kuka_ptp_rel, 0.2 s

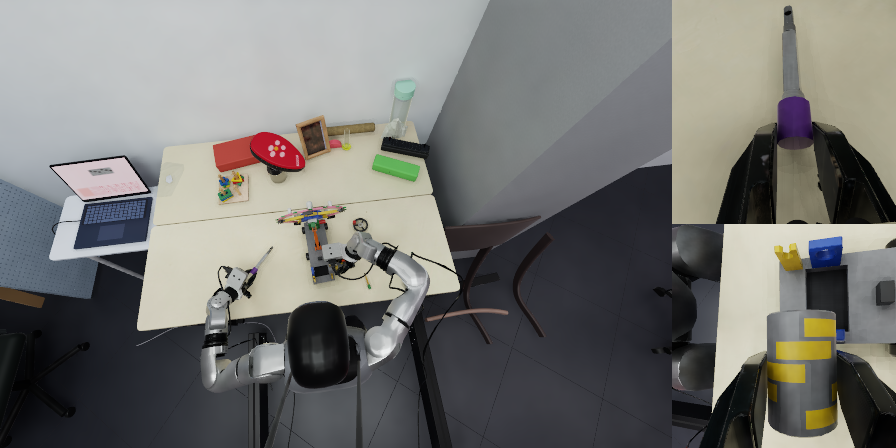R joints -86 -56 79 -1 51 37 62, 251 -46 93, -25 50 -83, 97 10 -23, 36. L joints 5 58 10 -7 -29 21 -43, 271 252 45, 69 -43 -59, -59 -80 -10, 19. Camera 45 -41 994, 38 -2 -93, -9 -100 -2

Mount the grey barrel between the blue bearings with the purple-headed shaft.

R: PTP_REL {A1 -1.60, A2 9.20, A3 0.29, A4 5.87, A5 1.15, A6 4.31, A7 -1.83}
R: GRIP(0.0)
L: PTP_REL {A1 -2.35, A2 0.73, A3 -2.18, A4 2.65, A5 0.61, A6 -3.32, A7 -4.90}
L: GRIP(0.0)
